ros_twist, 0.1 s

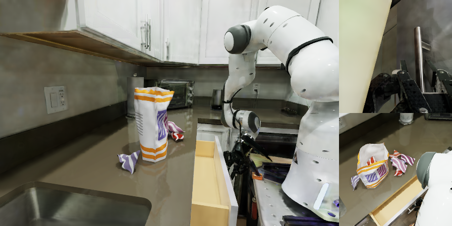R 219 -205 -125, 31 74 -60, 78 16 60, 31. Camera 236 538 309, 35 -91 -21, -93 -36 2

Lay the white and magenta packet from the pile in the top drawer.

twist: {linear: {x: -0.004, y: 0.002, z: 0.000}, angular: {x: 0.00, y: 0.00, z: 0.00}}
gripper: {position: 0.031}
